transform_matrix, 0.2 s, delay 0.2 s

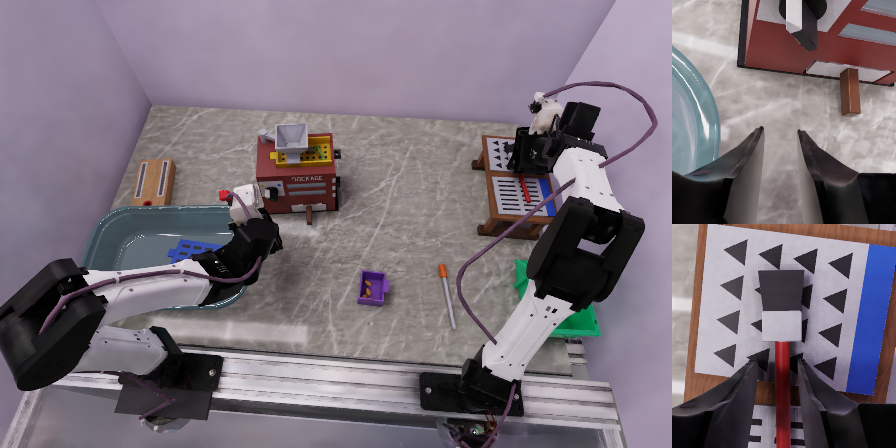R 508 -434 126, 70 7 -71, 11 -99 0, 29. L 309 141 88, 90 3 -43, 15 -95 26, 22. Camera -104 -37 849, 49 3 -87, 7 -100 1
right matrix: 0.704 0.106 0.702 0.508 0.077 -0.994 0.073 -0.434 0.706 0.002 -0.709 0.126; gripper: 0.029
left matrix: 0.398 0.154 0.904 0.309 0.304 -0.952 0.029 0.141 0.866 0.264 -0.426 0.088; gripper: 0.022

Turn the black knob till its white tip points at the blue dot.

right gripper: 0.030
left matrix: 0.331 0.136 0.934 0.317 0.365 -0.931 0.006 0.137 0.870 0.338 -0.358 0.110
